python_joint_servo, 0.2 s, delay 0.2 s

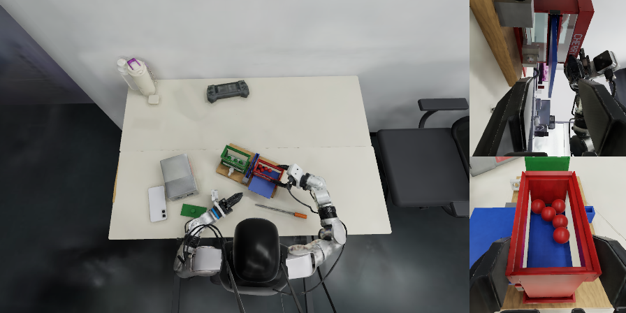R joints -38 -53 20 11 42 15 55, 328 -103 109, 36 84 -41, 92 -39 0, 58. L joints -1 31 -9 -7 -110 38 -10, 244 40 73, 60 -80 -2, 3 0 100, 33. Camera 36 51 1104, 34 2 -94, 3 -100 -1
right.servo_j([-0.664, -0.933, 0.357, 0.186, 0.736, 0.257, 0.962])
right.gripper.move(0.058)
left.servo_j([-0.013, 0.538, -0.165, -0.130, -1.913, 0.672, -0.176])
left.gripper.move(0.033)

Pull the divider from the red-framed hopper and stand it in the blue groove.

right.servo_j([-0.658, -0.928, 0.366, 0.192, 0.725, 0.248, 0.963])
right.gripper.move(0.018)
left.gripper.move(0.034)
